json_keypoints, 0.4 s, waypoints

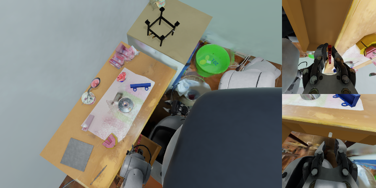R 158 -208 56, 92 10 -38, 11 -99 0, 29. L 205 110 130, 7 -7 -99, 99 11 7, 11. Camera 228 -7 972, 10 -22 -97, -90 -43 0
{"right": {"points": [48.1, -219.9, 101.2, 155.9, -184.2, 55.6, 161.1, -232.5, 55.7]}, "left": {"points": [196.6, 118.3, 249.5, 220.7, 111.8, 131.1, 190.2, 108.6, 129.1]}}

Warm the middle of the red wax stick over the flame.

{"right": {"points": [48.0, -220.1, 100.9, 155.5, -183.0, 55.4, 161.0, -232.3, 55.0]}, "left": {"points": [241.4, 65.3, 291.5, 266.0, 53.6, 174.2, 247.0, 47.7, 172.5]}}
